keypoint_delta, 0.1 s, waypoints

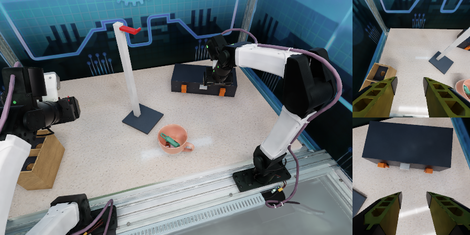R 165 541 673, -1 86 51, 100 0 2, 50. L -329 417 401, -21 64 74, 96 0 27, 49. Camera 694, 0 75 66, 100 0 0

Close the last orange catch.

R500502499497501498506501497 L499499501506500500497501498
